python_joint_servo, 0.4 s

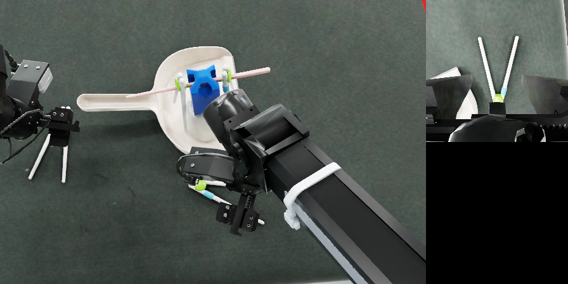R joints 26 132 109 -64 -1 -42, 404 -46 58, 0 4 -100, -93 37 2, 71. L joints 6 144 126 -59 6 18, 536 283 64, 23 -9 -97, 23 97 -4, 59. Camera 264 18 707, 33 -3 -94, -8 -100 0
right.servo_j([0.462, 2.311, 1.899, -1.111, -0.020, -0.729])
right.gripper.move(0.071)
left.servo_j([0.096, 2.510, 2.201, -1.036, 0.108, 0.312])
left.gripper.move(0.059)

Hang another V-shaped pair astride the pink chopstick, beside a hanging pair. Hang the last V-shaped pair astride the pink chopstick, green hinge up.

right.servo_j([0.474, 2.326, 1.893, -1.110, 0.010, -0.722])
right.gripper.move(0.072)
left.servo_j([0.091, 2.544, 2.215, -1.037, 0.055, 0.296])
